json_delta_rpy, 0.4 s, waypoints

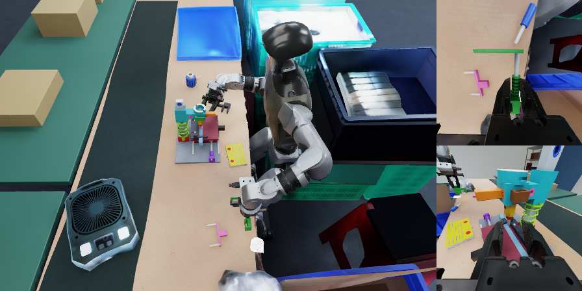R 270 -84 116, 47 87 -15, 88 -47 6, 28. L 145 331 70, 0 -16 -99, -100 -2 1, 13. Camera 260 737 948, -3 -61 -79, -100 5 0

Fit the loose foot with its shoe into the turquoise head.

{"right": {"position": {"x": -2.6, "y": -10.3, "z": 25.3}, "rotation": {"roll": 3.8, "pitch": -6.7, "yaw": 0.8}, "grip": 0.39}, "left": {"position": {"x": 10.6, "y": -19.5, "z": 24.2}, "rotation": {"roll": -8.0, "pitch": -0.3, "yaw": 3.8}, "grip": 0.00}}
